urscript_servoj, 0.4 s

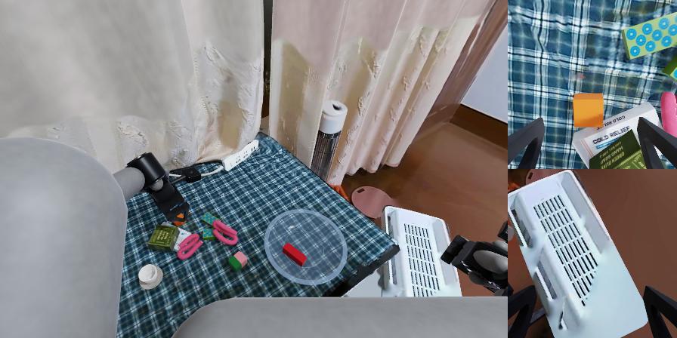R joints 34 -4 44 -141 23 71 11, 315 -445 107, 43 -45 -79, -72 -69 0, 89. L joints -23 47 -34 -90 -2 50 -49, 509 297 64, 11 -14 -98, -77 -64 0, 76. Torso joints 680. Base. Camera 65 60 681, 71 1 -71, 0 -100 -1
servoj([0.5999, -0.0682, 0.7702, -2.4670, 0.4025, 1.2333, 0.1994]) # right
rq_move(3) # right
servoj([-0.3948, 0.8116, -0.5898, -1.5682, -0.0353, 0.8643, -0.8618]) # left
rq_move(38) # left
set_torso([0.680])
set_base([0.000, 0.000, 0.0000])

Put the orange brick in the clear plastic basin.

servoj([-0.4153, 0.7851, -0.6057, -1.5296, -0.0659, 0.8731, -0.8786]) # left
rq_move(36) # left
